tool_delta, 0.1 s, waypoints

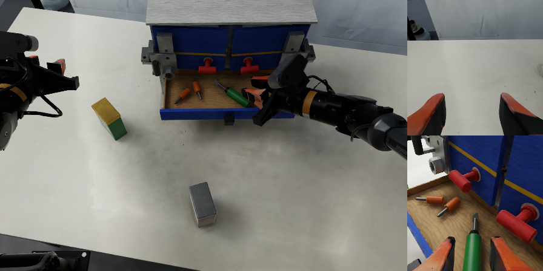R 109 536 408, -71 41 57, 62 0 78, 33. L -310 469 414, 0 46 89, 99 10 -6, 46. Camera 704, 1 88 47, 100 -1 0

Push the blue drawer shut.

R501498495500501502501 L500500500499501501500
